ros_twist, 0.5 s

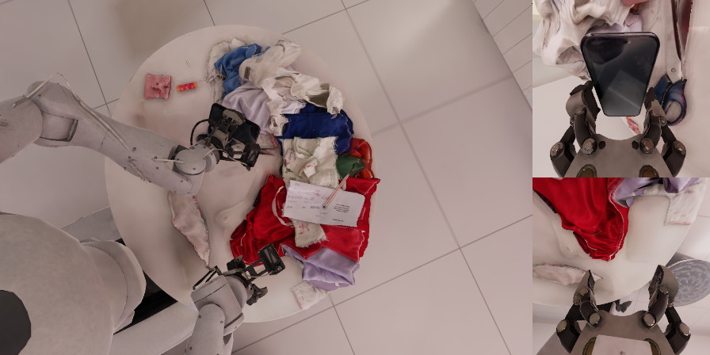R 298 -129 121, 25 2 -97, 9 -100 0, 101. L 431 270 85, 64 43 -64, -52 -38 -77, 81. Camera 395 -33 1107, 6 12 -99, 90 -43 0

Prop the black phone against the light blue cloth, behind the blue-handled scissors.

right_twist: {linear: {x: 0.000, y: 0.000, z: 0.000}, angular: {x: 0.00, y: 0.00, z: 0.00}}
right_gripper: {position: 0.101}
left_twist: {linear: {x: 0.003, y: 0.009, z: 0.001}, angular: {x: 0.03, y: -0.02, z: -0.05}}
left_gripper: {position: 0.040}
